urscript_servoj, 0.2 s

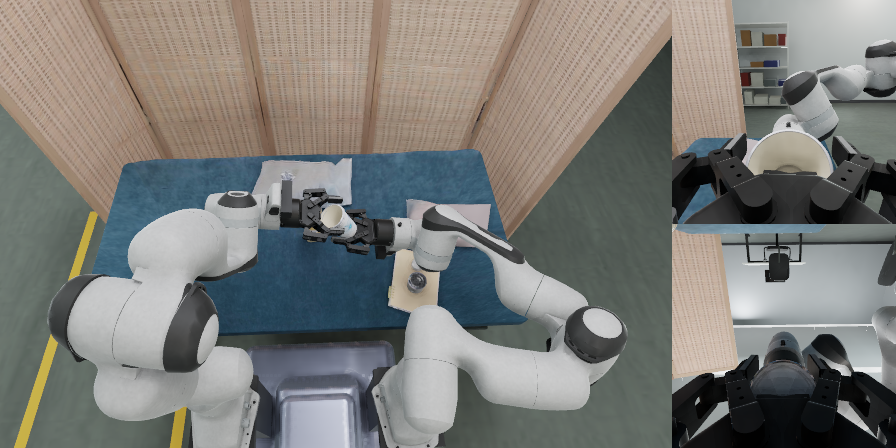R joints -102 84 75 -154 19 137 15, 383 -71 271, 0 99 17, -100 0 0, 51. L joints 2 -12 -18 -150 -97 103 94, 382 -83 346, 0 -99 -15, -100 1 -3, 85. Camera -171 -34 1225, 51 -3 -86, -5 -100 1
servoj([-1.7777, 1.4590, 1.3133, -2.6841, 0.3303, 2.3887, 0.2643]) # right
rq_move(101) # right
servoj([0.0400, -0.2107, -0.3074, -2.6102, -1.6987, 1.8004, 1.6416]) # left
rq_move(0) # left

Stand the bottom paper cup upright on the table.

rq_move(102) # right
servoj([0.0419, -0.2192, -0.3150, -2.6090, -1.7016, 1.8093, 1.6390]) # left
rq_move(1) # left
